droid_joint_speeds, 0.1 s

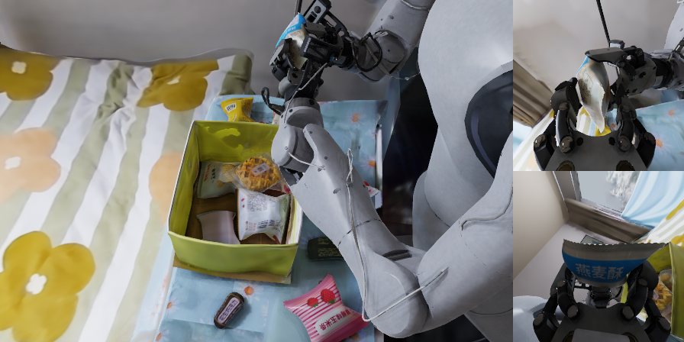R joints -80 -12 26 -115 -1 -51 -59, 340 -237 305, 82 43 39, 45 -6 -89, 105. L joints 60 -82 -32 -88 95 -18 18, 324 -226 298, 16 -98 15, -88 -21 -43, 62. Camera 280 610 923, 10 -63 -77, -99 -15 0

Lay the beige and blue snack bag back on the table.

[0.00, 0.00, 0.00, 0.00, 0.00, 0.00, 0.00, 0.14, 0.00, 0.00, 0.01, 0.01, 0.01, 0.01, 0.01, 0.51]
